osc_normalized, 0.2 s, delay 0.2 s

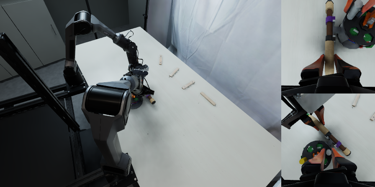R 271 -25 86, 36 32 -88, 66 -75 0, 14. L 325 80 35, -1 -41 -91, -100 4 -1, 26. Camera 14 -423 688, 33 51 -79, 84 -54 1

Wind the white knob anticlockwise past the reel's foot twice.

[-0.063, 0.121, -0.004, 0.001, -0.005, 0.003, 1.00, 0.000, 0.000, 0.000, 0.000, 0.000, 0.000, 1.00]
